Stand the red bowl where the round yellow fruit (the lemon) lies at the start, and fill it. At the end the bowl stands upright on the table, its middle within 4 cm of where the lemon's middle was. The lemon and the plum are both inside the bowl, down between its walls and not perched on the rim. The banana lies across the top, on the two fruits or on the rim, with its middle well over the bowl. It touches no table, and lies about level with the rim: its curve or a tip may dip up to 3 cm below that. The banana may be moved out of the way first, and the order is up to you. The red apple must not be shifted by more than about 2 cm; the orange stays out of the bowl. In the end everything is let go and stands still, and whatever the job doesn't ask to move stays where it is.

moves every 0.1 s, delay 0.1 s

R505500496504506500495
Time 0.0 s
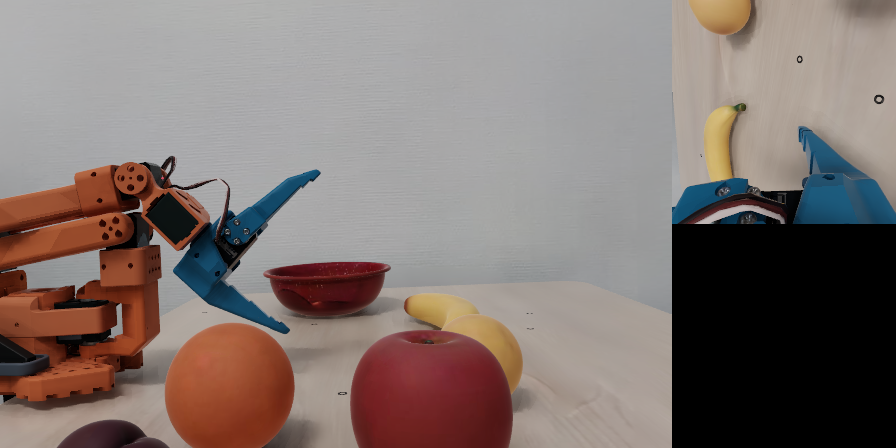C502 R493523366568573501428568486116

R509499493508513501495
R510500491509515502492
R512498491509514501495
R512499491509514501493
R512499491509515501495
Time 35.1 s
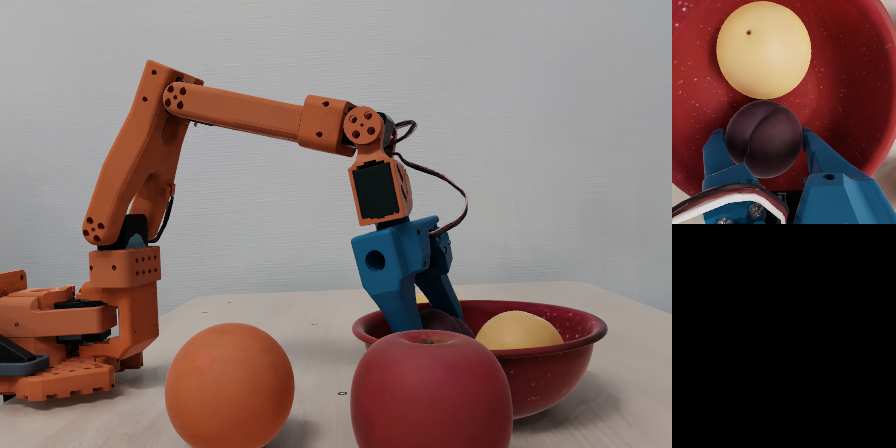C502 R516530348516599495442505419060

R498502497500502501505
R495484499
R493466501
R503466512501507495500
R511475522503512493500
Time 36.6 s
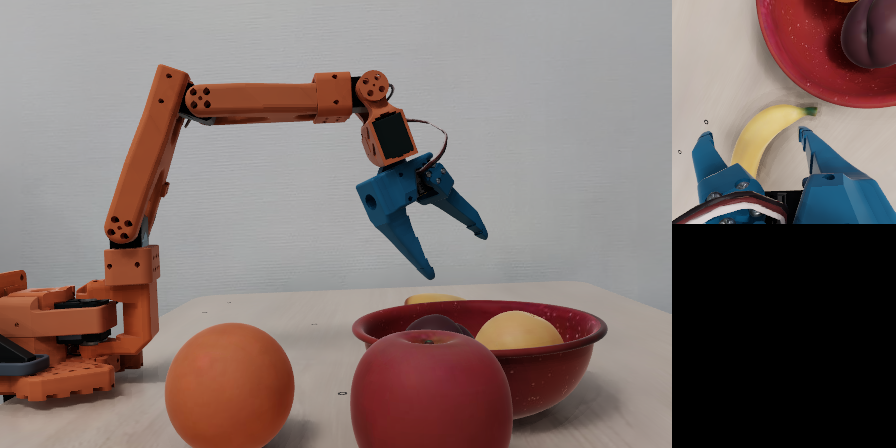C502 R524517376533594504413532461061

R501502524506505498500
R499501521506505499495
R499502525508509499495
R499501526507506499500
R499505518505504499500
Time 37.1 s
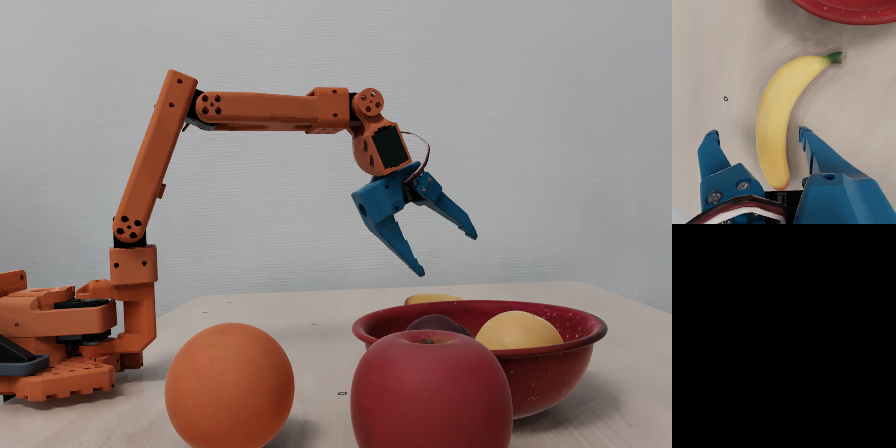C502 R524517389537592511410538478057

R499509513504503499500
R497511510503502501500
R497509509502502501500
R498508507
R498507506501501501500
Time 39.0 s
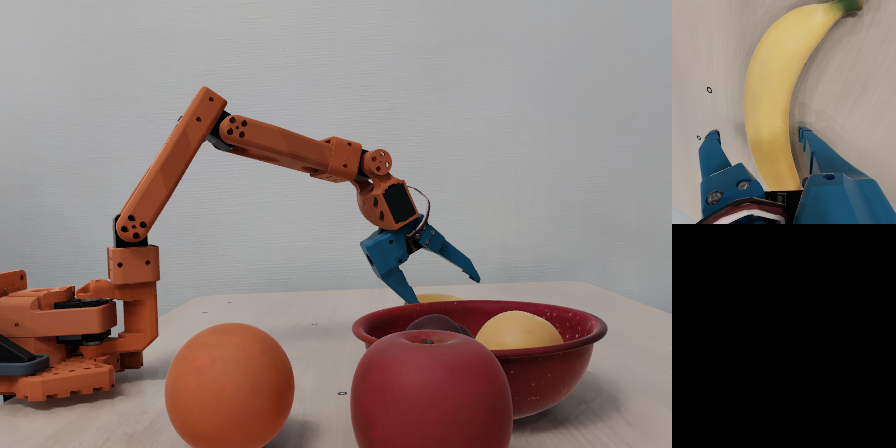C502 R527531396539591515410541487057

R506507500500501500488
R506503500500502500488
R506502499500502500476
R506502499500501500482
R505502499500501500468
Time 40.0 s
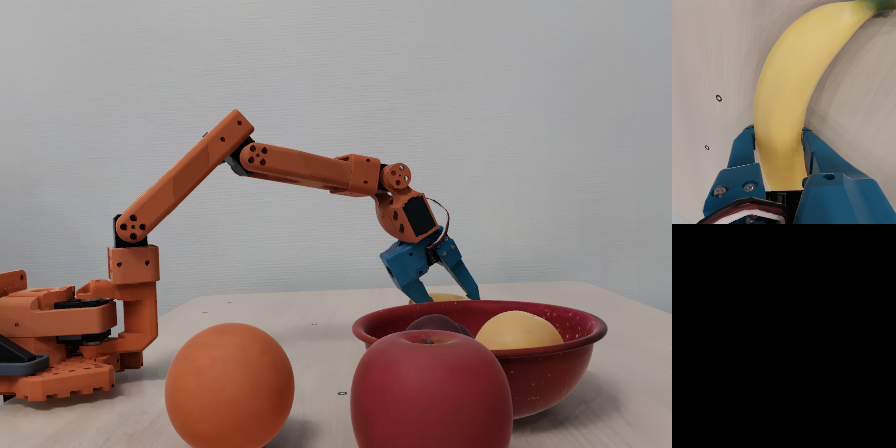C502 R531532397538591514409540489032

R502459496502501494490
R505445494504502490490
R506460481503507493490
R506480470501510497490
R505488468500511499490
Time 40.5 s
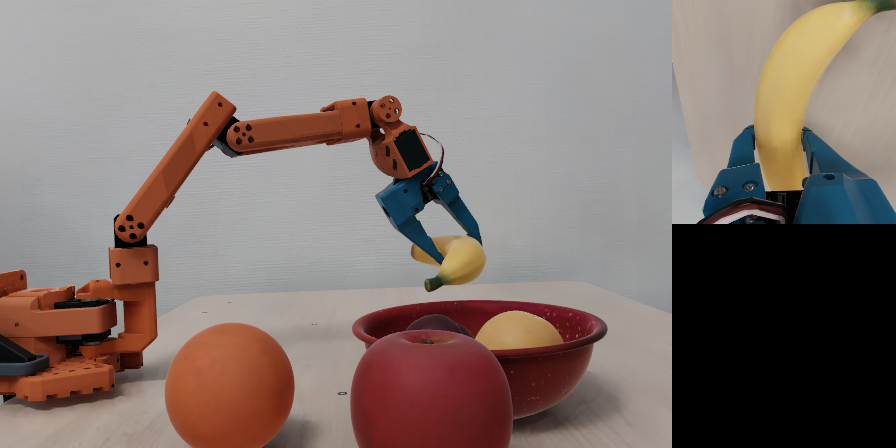C502 R533515390546588513411546498032

R502492468500511500490
R500496465500512501490
R500497466500512500490
R498495467500511500490
R497493465500512500490
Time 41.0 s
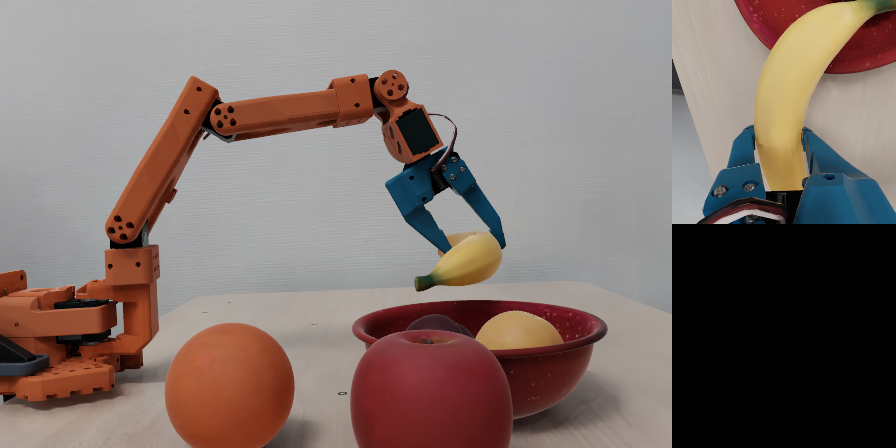C502 R532514373543590503411542516032

R496494466500512500490
R493495467500512501490
R491495466500513501490
R491495468500512500490
R491496474500510500490
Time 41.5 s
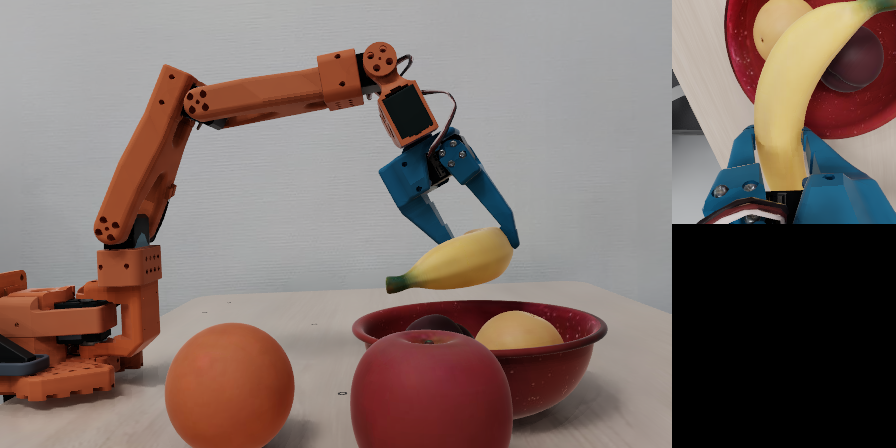C502 R529512355542591494416541535032

R492497480500508500490
R493497483500506500490
R494496487500505500490
R495497489500505500490
R496497491500504500490
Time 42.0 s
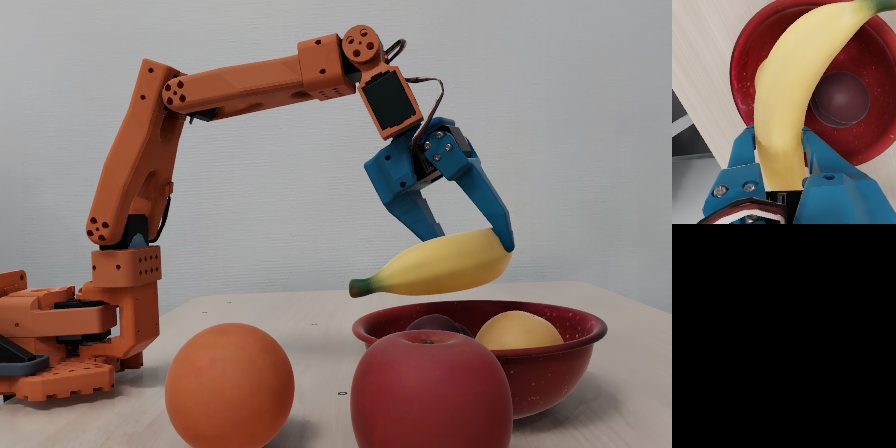C502 R526512347540591490420540544032

R496498492
R497498493500503499490
R499500497500501499490
R500502501
R501501502
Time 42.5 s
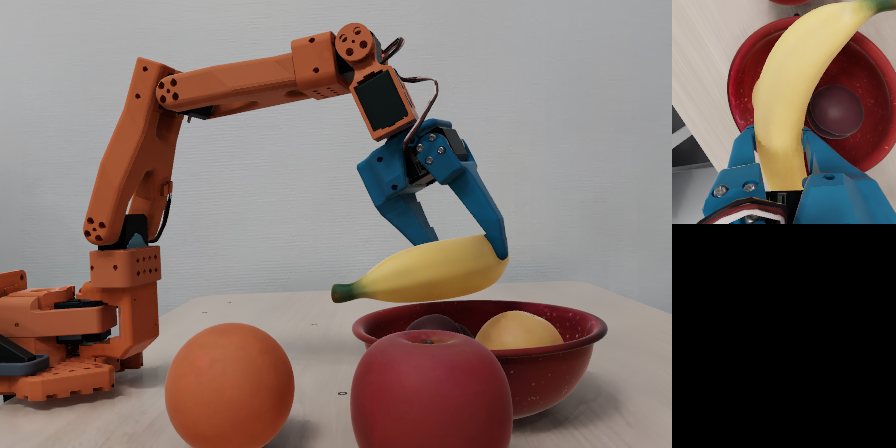C502 R524514345537592489420537547032

R501498501
R501497500
R501496500
R501497500
R501497499
R501496499
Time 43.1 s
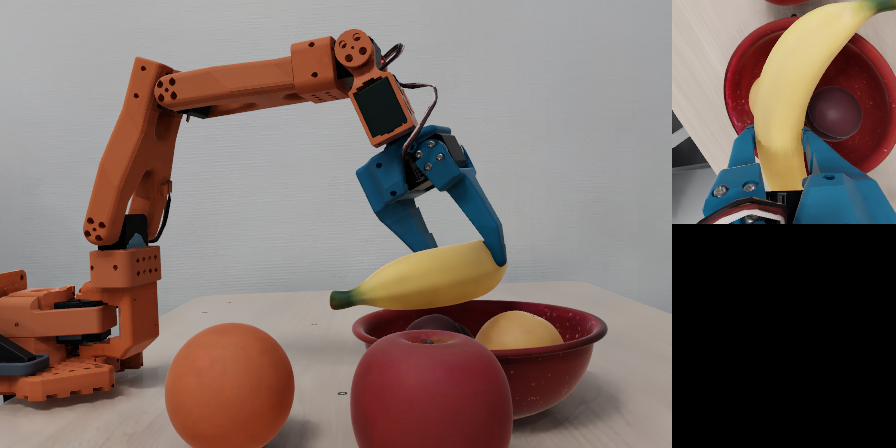C502 R524514345537592489420537547032

R501497500
R501497500
R501497500
R501497500
R501497500
R501496500
R502496500
R501497499
R501497499
R501497500
R501497500
R501497500
R501497500
R501497500
R501497500
R501498500
R501497500
R501497500
R501497500
R502503503499497498490
R504509507498494497490
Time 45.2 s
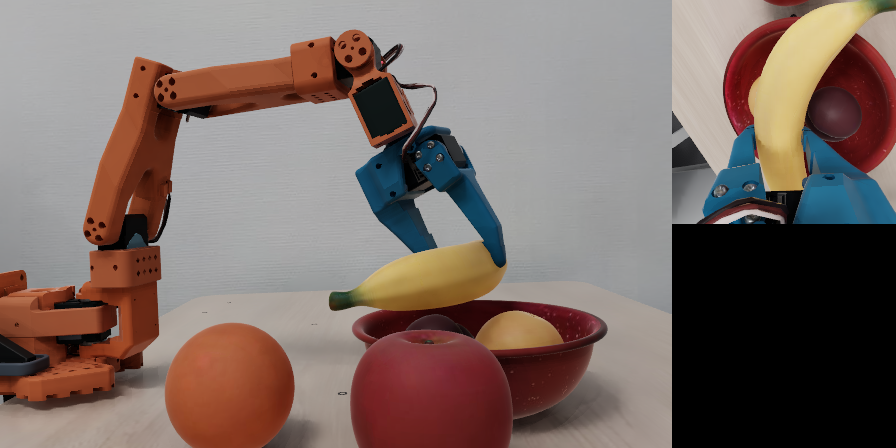C502 R524514345539591488421539547032

R502512507498494499490
R502510505498495498490
R502507502499498498490
R501503502
R499503502500499500514
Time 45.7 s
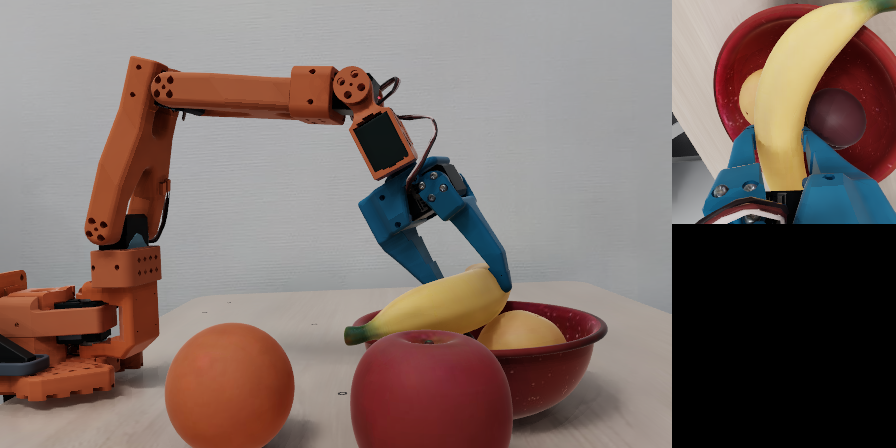C502 R525518347542590489420543543032

R498503502500499500513
R497504503500498501521
R496502503500498500513
R493488503500499500507
R491473504
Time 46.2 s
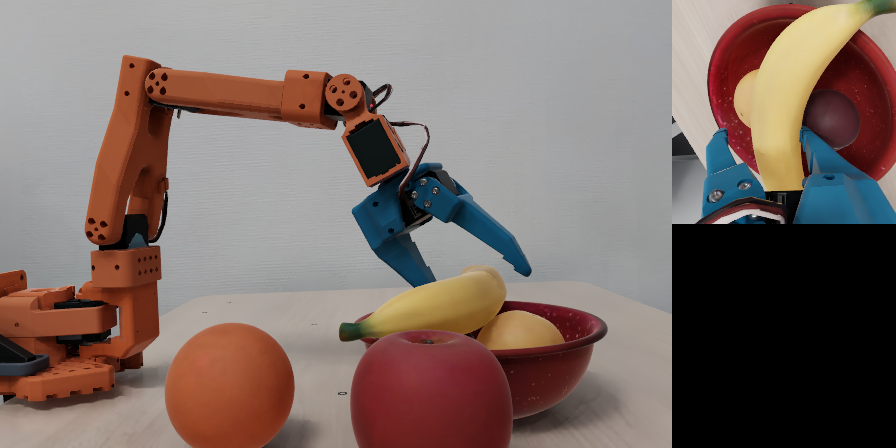C502 R523518348541590489420542542053

R490463504
R489462504
R495479502
R500497501
R500502501
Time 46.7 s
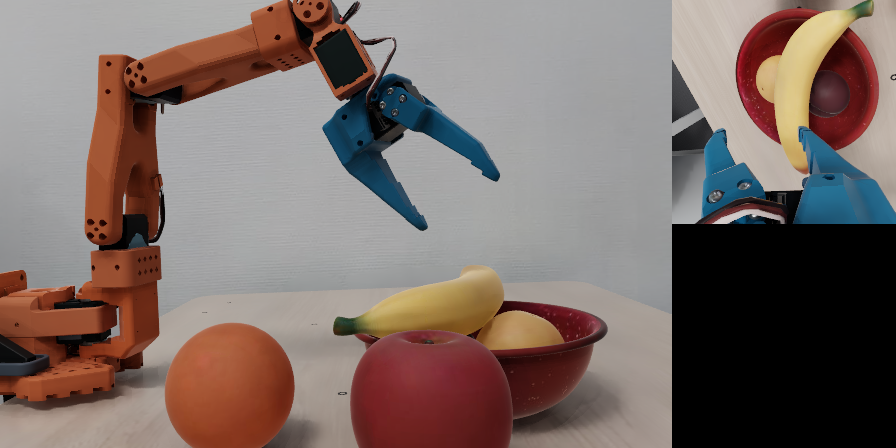C502 R520504348543589489421544542053

R499502501
R499502501
R500502501
R500502501
R500502501
R500502501
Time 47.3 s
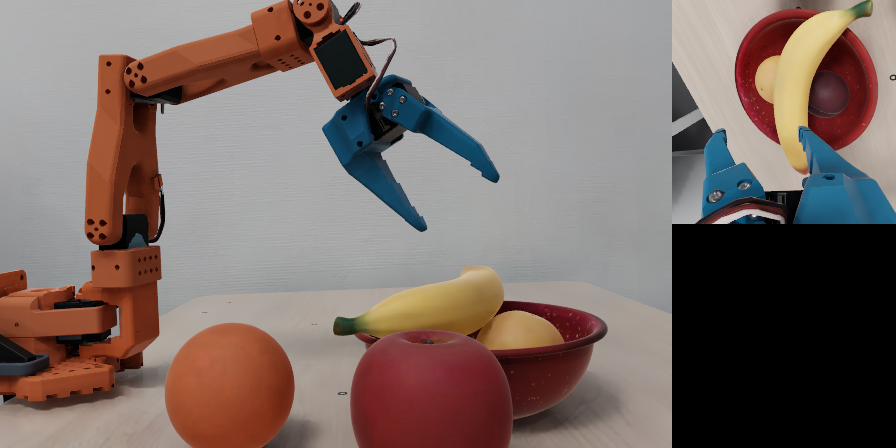C502 R519504348543590489420543542053

hold
hold
hold
hold
hold
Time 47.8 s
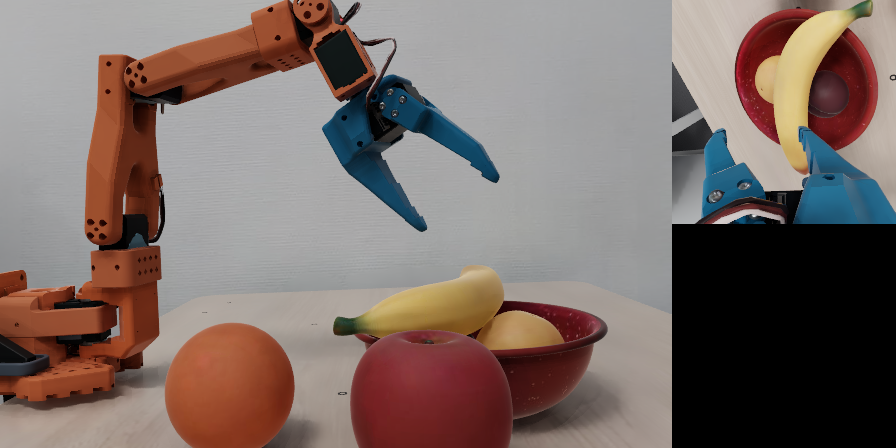C502 R519504349543590489420543542053

hold
hold
hold
hold
hold
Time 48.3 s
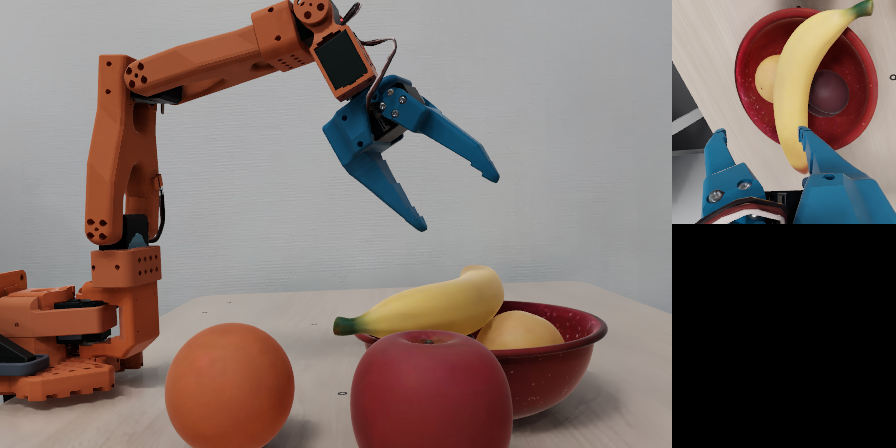C502 R520504349543590489420543542053

done
